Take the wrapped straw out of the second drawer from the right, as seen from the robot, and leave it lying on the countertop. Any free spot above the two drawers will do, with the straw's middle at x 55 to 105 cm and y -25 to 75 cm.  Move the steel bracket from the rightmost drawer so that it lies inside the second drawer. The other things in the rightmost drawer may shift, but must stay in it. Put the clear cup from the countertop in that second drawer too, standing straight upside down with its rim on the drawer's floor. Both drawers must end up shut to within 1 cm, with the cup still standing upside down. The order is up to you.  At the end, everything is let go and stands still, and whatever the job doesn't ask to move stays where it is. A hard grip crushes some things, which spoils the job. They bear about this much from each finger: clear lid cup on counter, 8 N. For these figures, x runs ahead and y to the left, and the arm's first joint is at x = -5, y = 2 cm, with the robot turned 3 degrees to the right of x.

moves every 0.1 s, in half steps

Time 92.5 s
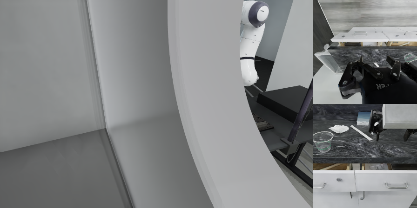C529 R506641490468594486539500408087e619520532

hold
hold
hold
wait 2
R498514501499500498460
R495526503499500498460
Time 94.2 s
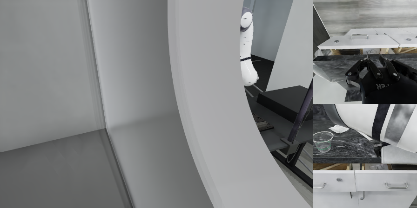C529 R501668490471595485539497408039e593526520

R457582505504498507500
R455584506504498507500
R458580507504498507500
R464576508504498507500
R472560511504498507500
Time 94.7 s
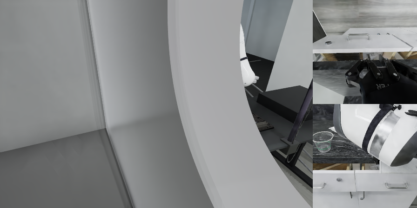C529 R497682488471595484539497408039e578533518

R479546511504500507500
R484528513504500507500
R489514513505498509500
R496504518507498505500
R504500520508498502500
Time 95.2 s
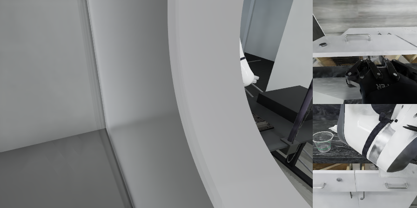C529 R496688488472595484539496408039e572537518

R522498529512498496500
R544498535512498489500
R571494543513498482500
R594492551514500476500
R598492554513502477500
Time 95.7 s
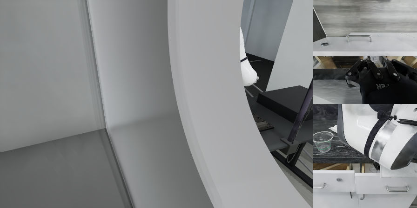C529 R500689491480597489540499409039e576536512

R612490560514502476500
R620490562512502475500
R628490565513500474500
R607488556510500481500
R606488554508502485500
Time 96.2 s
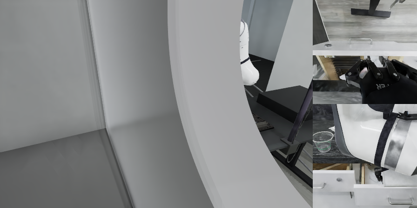C529 R515689498493600497540500409039e584532510

R610488552506502485500
R618488554506502485500
R599488544505500488500
R603488544501500490500
R608486544500502491500
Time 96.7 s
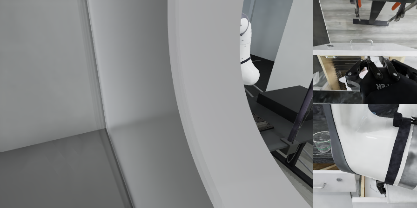C529 R528689505500600501540501408039e590528513

R614486547501502493500
R622486550501502493500
R629488549
R615488540
R605486534
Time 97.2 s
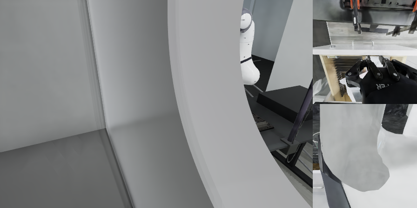C529 R544689513505600504540502408039e596525520

R594484526494500501500
R571466514493502504500
R551450502490502507500
R522426474488502511500
R505410450484502513500
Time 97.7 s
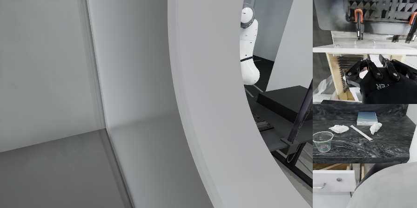C529 R550685517503600506540504409039e604522531

R494414421483502514500e603496610
R485424410484500513500e574500583
R484438404486500512500
R490458428489498506500
R485466431492498507500
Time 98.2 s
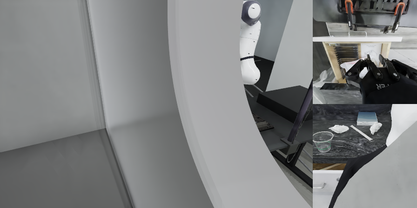C529 R546672504495600500539502408039e615521542

R480468425494500506500
R475464411492500507500
R481470424493500504500
R480472425495500503500
R476474422496500505500
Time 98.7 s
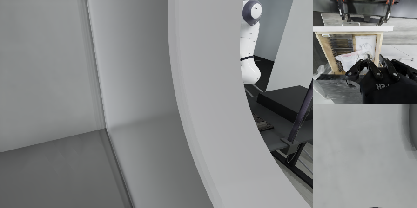C529 R540666491490599496540501408039e615521541

R471472418496500505500
R477480428
R479484436497500504500
R483486443
R486488449497500504500
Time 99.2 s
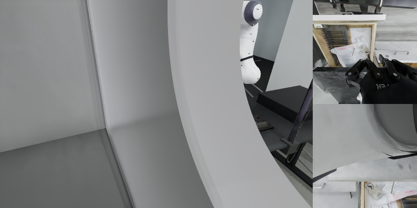C529 R534661479486599495540501408039e612520537

R489490454
R492492461
R494494467
R496496472497500499500
R499496473
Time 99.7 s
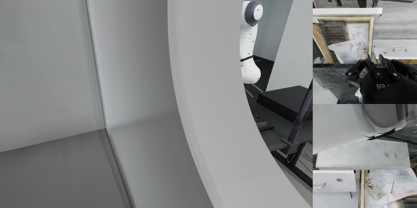C529 R531659474484599494540501408039e611520534

R499496473498500501500
R499496473
R501498477
R504500482
R507500487
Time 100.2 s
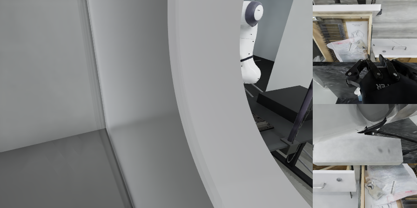C529 R530659472483598494540501408039e611520532

R508502489
R509502491
R509502491
R507502492
R504500495
hold
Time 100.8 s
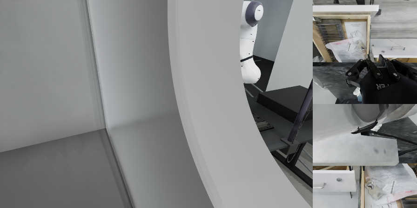C529 R531659470484598493540500408039e610520532

hold
hold
hold
hold
hold
hold
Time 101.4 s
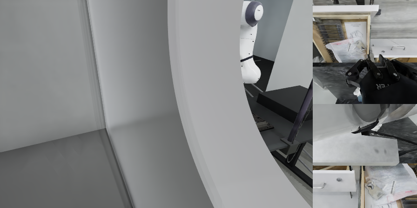C529 R531659470484598493539500408039e610521532

hold
R501502488498498501500
R498506476497498504500
R496514447497500506500
R493522424496500509500
R492526422496500509500
R492532413496500509500
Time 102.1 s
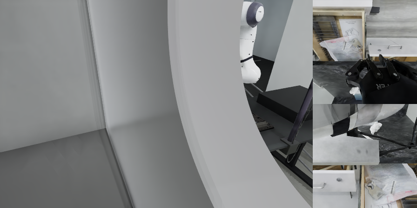C529 R532660461482598492541500409039e608521526

R489536408495502512500
R485536401493502513500
R487532418494502510500
R486534416494502510500
R486532412494502510500
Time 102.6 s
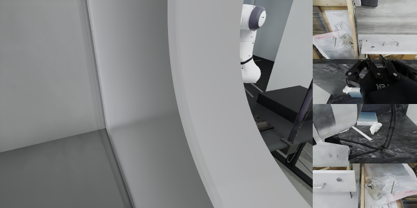C529 R531664447477597490540500408039e605524513

R488534402493502513500
R491530416494500510500
R489538417494500510500
R484544416495500512500
R483544418494500510500
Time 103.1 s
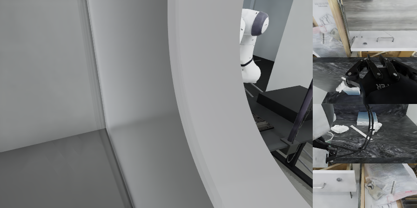C529 R530668432472595488539500408039e603528501

R477560424496498509500
R470572432496498509500
R468582449495500507500
R471588463496500505500
R479582475
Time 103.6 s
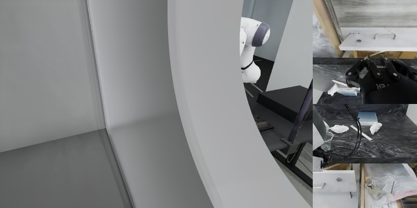C529 R526679423469594489540502408039e599536487

R486572483
R491552487493500499500
R496538488493500499500
R501524490493500499500
R505516493494502497500
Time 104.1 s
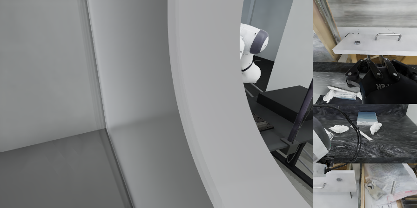C529 R524686422468594489540503409039e596541482

R520512498495502491500
R532510505498502488500
R557508521503500480500
R583504535508500473500
R580502534507498476500
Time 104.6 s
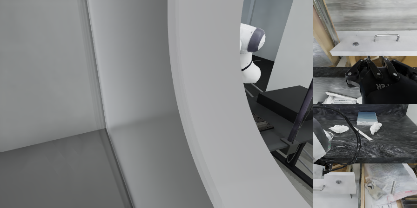C529 R528688422474596490539501408039e594541484

R595500542509498475500
R608500548508498473500
R622498557509498470500
R629498562509498470500
R630496564510498472500
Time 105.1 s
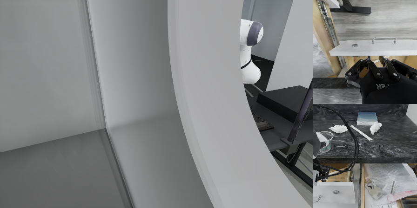C529 R543689428490599496538500408039e593536490

R630494564509496475500
R602494554507496483500
R600492555506498485500
R601492557505498488500
R608492560504498486500
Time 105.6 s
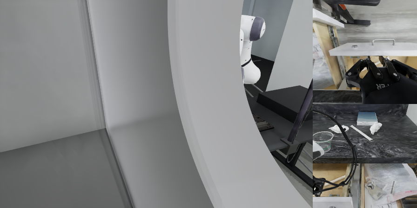C529 R558689434499600500539500408039e597533494

R616492562503498489500
R619490565503498489500
R600490559502498492500
R585484552501502497500
R570480546
